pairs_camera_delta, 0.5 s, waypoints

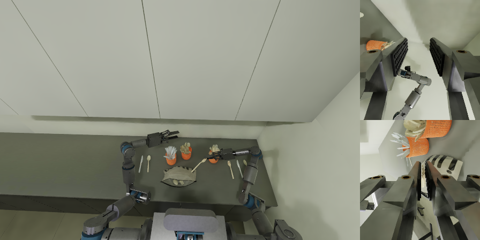R 202 292 1190, -83 26 50, 53 66 53, 6. L -25 104 1087, 83 -15 54, 20 -82 -54, 34. Camera 1283, -1 -67 -74

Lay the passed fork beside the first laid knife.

R: position x=+0 y=+0 z=+0 rotation rx=+0.0 ry=-0.1 rz=+0.2 grip=-6 | L: position x=+61 y=+60 z=+12 rotation rx=+15.9 ry=-1.8 rz=+22.1 grip=+2
